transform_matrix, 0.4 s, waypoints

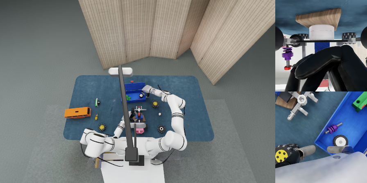R 504 -91 85, -30 19 -94, 77 62 -12, 26, tips -1 94 124, -16 117 151, -14 79 81, -30 80 71, -46 83 61. L 282 2 79, 1 -95 -31, 100 1 0, 30, tips 0 91 123, 20 120 148, 18 80 81, 34 81 71, 54 79 71. Camera -100 -13 1288, 48 0 -88, -2 -100 -1
right matrix: -0.559 0.774 -0.298 0.504 0.761 0.622 0.186 -0.091 0.329 -0.122 -0.936 0.085; gripper: 0.026; thumb: -0.001 0.094 0.124; index: -0.016 0.117 0.151; middle: -0.014 0.079 0.081; ring: -0.030 0.080 0.071; little: -0.046 0.083 0.061
left matrix: -0.002 1.000 0.012 0.282 0.305 0.012 -0.952 0.002 -0.952 0.002 -0.305 0.079; gripper: 0.030; thumb: 0.000 0.091 0.123; index: 0.020 0.120 0.148; middle: 0.018 0.080 0.081; ring: 0.034 0.081 0.071; little: 0.054 0.079 0.071

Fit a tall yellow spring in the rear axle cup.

right matrix: -0.754 0.657 0.019 0.495 0.657 0.754 0.015 -0.220 -0.005 0.024 -1.000 0.087; gripper: 0.037; thumb: -0.002 0.093 0.126; index: -0.016 0.119 0.151
left matrix: -0.005 1.000 0.016 0.285 0.312 0.017 -0.950 0.004 -0.950 0.000 -0.312 0.078; gripper: 0.000; thumb: 0.000 0.090 0.124
